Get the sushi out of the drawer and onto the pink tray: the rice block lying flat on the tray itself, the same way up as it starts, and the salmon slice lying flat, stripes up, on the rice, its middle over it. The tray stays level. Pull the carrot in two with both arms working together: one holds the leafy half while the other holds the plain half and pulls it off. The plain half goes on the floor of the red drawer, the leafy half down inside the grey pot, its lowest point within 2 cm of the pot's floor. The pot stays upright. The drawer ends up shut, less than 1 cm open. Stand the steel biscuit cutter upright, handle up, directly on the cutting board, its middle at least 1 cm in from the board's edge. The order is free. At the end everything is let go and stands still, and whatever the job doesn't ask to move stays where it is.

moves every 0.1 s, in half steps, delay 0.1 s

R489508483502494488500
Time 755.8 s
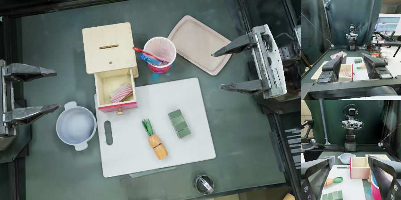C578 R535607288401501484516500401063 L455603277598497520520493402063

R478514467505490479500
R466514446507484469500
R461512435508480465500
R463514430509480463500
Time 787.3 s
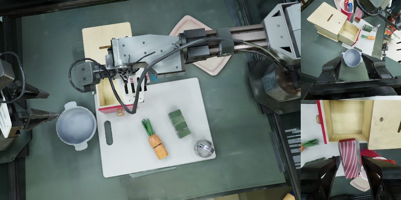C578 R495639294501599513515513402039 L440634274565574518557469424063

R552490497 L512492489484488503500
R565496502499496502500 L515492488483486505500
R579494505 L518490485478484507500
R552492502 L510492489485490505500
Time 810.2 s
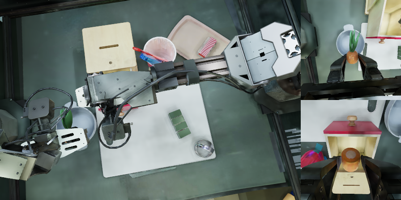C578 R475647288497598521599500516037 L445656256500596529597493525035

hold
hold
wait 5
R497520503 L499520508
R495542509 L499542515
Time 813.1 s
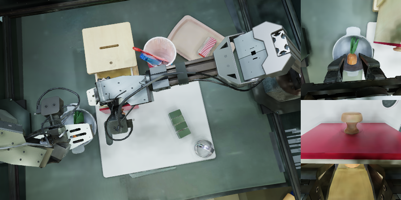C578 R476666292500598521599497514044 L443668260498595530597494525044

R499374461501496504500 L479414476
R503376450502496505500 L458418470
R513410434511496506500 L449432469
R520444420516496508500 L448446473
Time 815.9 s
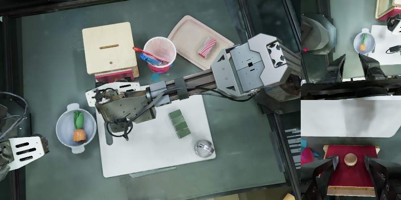C578 R473666301493585551599498516049 L425645251500596529597493524044

R494482528
R493482527
R494482523
R495482515
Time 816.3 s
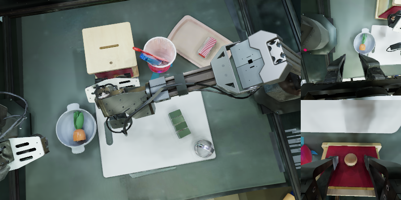C578 R473666304493586551599498516049 L425645251500596529597493524044

R495482513
R497482509
R497482509
R497482509
R497484509
R497482509
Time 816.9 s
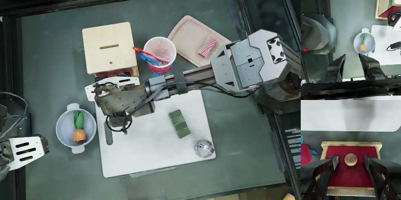C578 R473665304493585551599498516049 L425645251500596529597493524044

R497486508
R496486505
R497488508
R497486508
R497486508
R497488508
R496486505
R496486505
R497486508
R497486508
R496486505
R497488508
R497486508
R500478481
R505472455
R509454427
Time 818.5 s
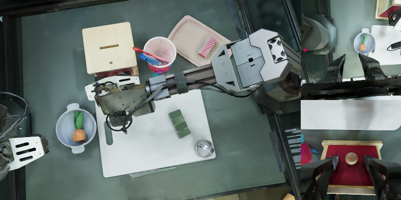C578 R474665304495585552599497515049 L425645251500596529597493524044

R508436401501496504500
R506430406500496506500
R503430425498498506500
R501450456
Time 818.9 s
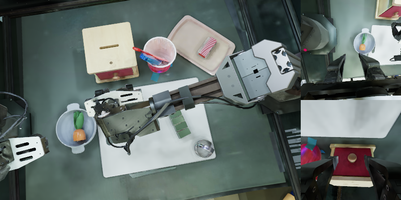C578 R476656290494585553599497516049 L425645251500596529597493524044

R497468480
R495480490
R495486490
R495490490
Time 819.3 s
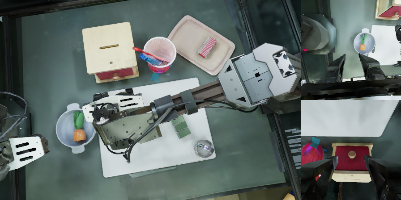C578 R476654288494585552599498515049 L425645251500596529597493524044

R495488490
R495488490
R497488490
R497488490
R497492490
R497490490
R497492490
R498492493
R497492490
R497492490
R497492490
R497492490
R497492490
R498492493
R499496496
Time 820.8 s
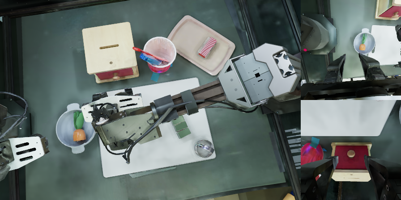C578 R475653288493585552599499515049 L425645251500596529597493524044

R501498496
R501496498
hold
hold
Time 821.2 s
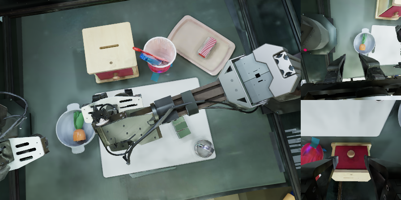C578 R475653287493585552599499515049 L425645251500596529597493524044

done
